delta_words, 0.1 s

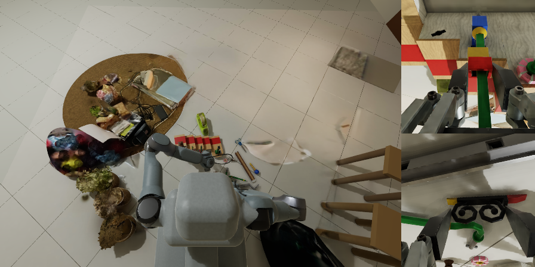R 254 1426 188, 0 92 38, -100 0 0, 60. L 29 1289 407, -10 86 49, -98 0 -21, 25. Camera 1453, 2 91 41, 100 -2 0

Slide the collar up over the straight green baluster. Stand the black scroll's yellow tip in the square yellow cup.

R up 2 away 1 tipaway 0 close 41 L right 0 close 25
